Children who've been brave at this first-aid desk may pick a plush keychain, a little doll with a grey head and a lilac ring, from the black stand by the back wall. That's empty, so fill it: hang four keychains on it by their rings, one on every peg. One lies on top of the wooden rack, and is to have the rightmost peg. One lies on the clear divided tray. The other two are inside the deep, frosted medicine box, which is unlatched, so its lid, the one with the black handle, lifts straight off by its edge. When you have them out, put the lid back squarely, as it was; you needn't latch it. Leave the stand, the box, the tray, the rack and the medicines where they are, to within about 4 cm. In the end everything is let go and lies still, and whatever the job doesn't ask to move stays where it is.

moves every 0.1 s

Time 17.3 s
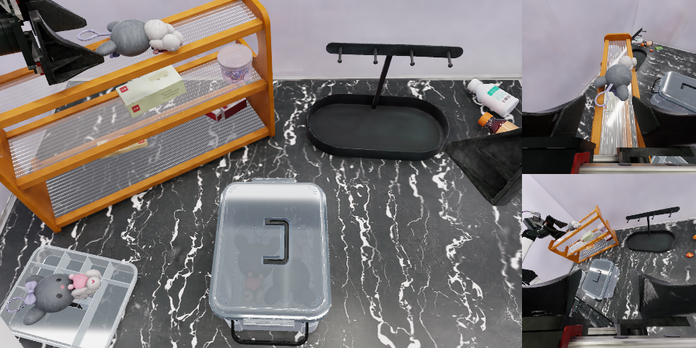C557 R549588315455517588580551531093 L430600377584520550550504414091

L513506505
L510505503
L507502502
L506502502
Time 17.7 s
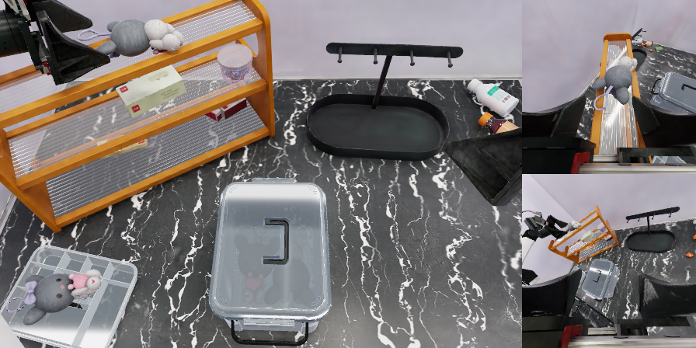C557 R549588315455517588580551531093 L431600377584520550550504413091

L506502501
L506502501
L506503501
L506503501
L506503501
L506502501
L506503501
L506502500
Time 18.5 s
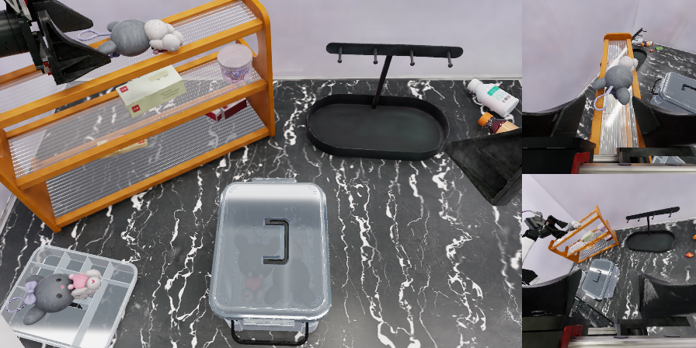C557 R549588315455517588580551531093 L431601378584520550550503414091

L506502500
L505501500
L506499500
L506499500
L506499500
L505499500
L505499500
L505499500
L505499500
L505499500
L505499500
L505499500
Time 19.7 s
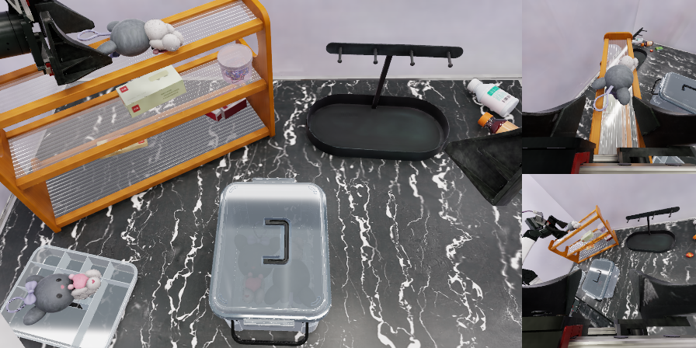C557 R549588315455517588580551531093 L431601378584521550550503414091

L505499499
L504499499
L503499499
L503499499
L503499499
L503499499
L504499499
L503499499
L503499499
L503499499
L503499499
L503499499
L503499499
L503498499
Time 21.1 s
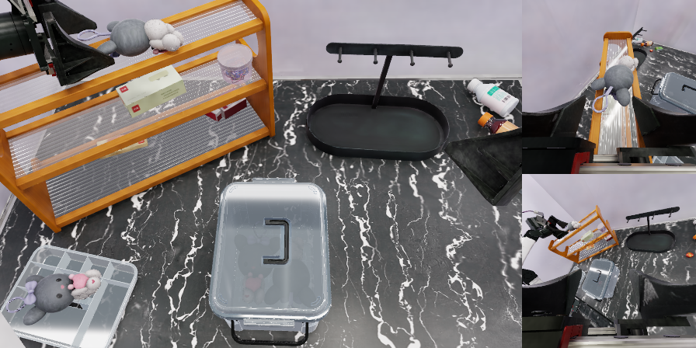C557 R549588315455517588580551531093 L432602378584521550550502414091

L502497499
L501496499
L500496499
L500496498
L500496498
L500496498
L500496498
L500496498
L500496498
L503496498501501501491
L506496498501502501491
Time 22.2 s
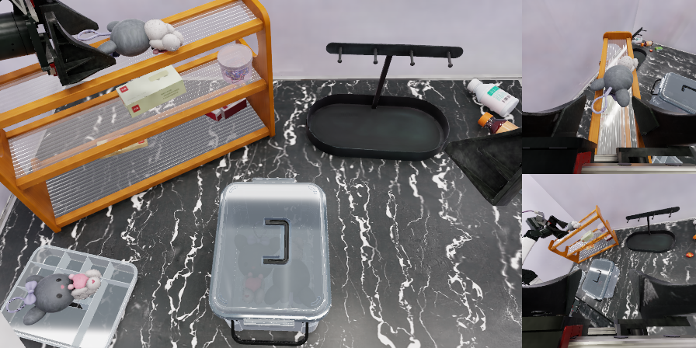C557 R549588315455517588580551531093 L433602378584521550550502414089

L507497499501502500493
L506497499501501500495
L503496499501501500495
L501497499
